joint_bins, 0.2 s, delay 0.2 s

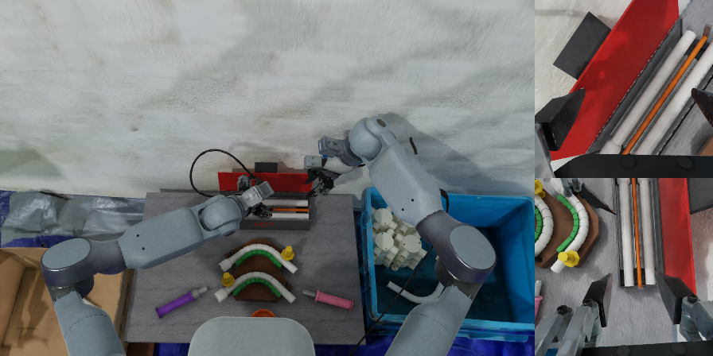R joints 23 54 -59 61 25 -20 -76, 604 -150 397, 0 41 -91, 100 0 0, 44. L joints -6 -57 59 -92 -61 42 -15, 623 -20 340, 61 -35 -71, -74 -57 -36, 100. Camera -16 -6 1555, 49 -2 -87, 0 -100 2

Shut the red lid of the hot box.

128 128 128 128 128 128 128 113 133 122 124 121 90 109 74 252
